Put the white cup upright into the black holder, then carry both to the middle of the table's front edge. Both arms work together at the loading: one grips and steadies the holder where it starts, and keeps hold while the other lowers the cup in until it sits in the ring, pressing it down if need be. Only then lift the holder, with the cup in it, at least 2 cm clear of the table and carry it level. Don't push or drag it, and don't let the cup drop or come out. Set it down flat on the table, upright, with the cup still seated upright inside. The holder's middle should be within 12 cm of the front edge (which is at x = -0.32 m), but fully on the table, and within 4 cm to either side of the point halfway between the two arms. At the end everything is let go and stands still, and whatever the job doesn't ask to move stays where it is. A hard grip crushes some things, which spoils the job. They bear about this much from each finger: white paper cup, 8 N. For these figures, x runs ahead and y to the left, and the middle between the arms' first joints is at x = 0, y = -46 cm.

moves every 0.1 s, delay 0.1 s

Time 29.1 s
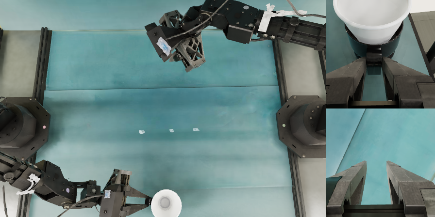C576 R505658328465594500453482586023 L493682228584552487485499401016

L503514491499502498490
L503510491499502498490
L503506492
L503503493
L502502493
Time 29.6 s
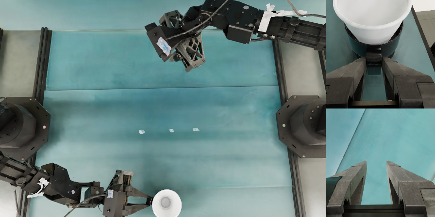C576 R505658328465594500453482586023 L494688228585552487485499401016

L501502494
L501501494
L501501494
L501501494
L501501494
L500501495
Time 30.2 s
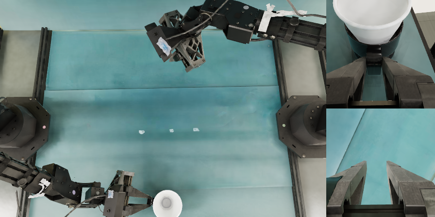C576 R505658328465594500453482586023 L494688227585551487485499401016

L499501496
L499501496
L499500497
L499500497
L498500497
L499500498
hold
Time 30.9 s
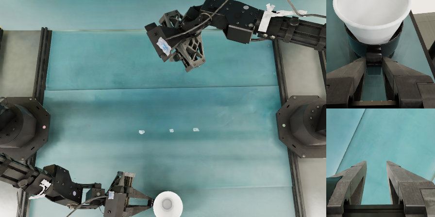C576 R505658328465594500453482586023 L494688226585551486485499401016

hold
L499500500501501500535
L499500501501500500535
L494492502500500499527
L490484506500499499508
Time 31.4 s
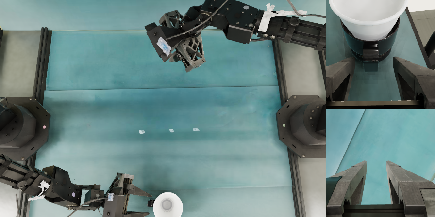C576 R505658328465594500453482586023 L493689225584552485484498401045

L480475508
L474468508
L475471507
L479476507
L487484507
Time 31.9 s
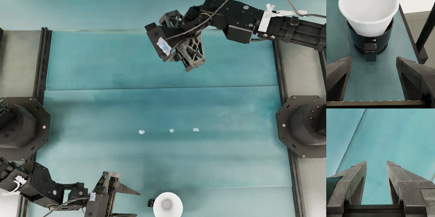C576 R505658328465594500453482586023 L485679226585551485483499401049

L492490507
L496496507
L498497505
L499499504
L499498504
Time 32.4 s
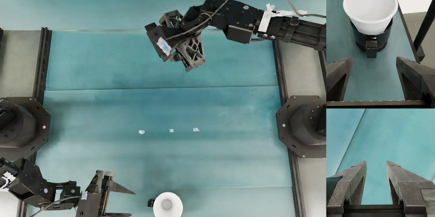C576 R505658328465594500453482586023 L482676227585551485484498401049

L500498504
L500498504
L500498503
L501498503
L501499503
hold
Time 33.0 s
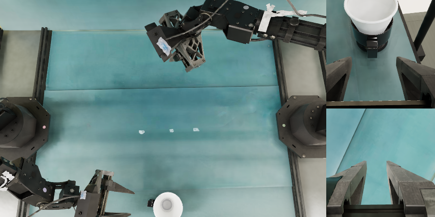C576 R505658328465594500453482586023 L482676227585551485484498401049

hold
hold
hold
hold
hold
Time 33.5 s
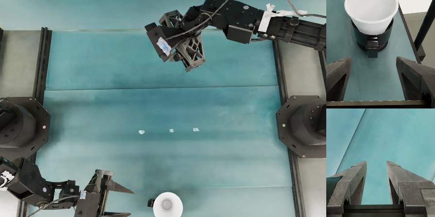C576 R505658328465594500453482586023 L482676227585551485484499401049

hold
hold
hold
hold
hold
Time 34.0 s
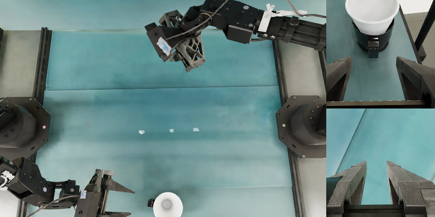C576 R505658328465594500453482586023 L482676228585551486484499401049

done
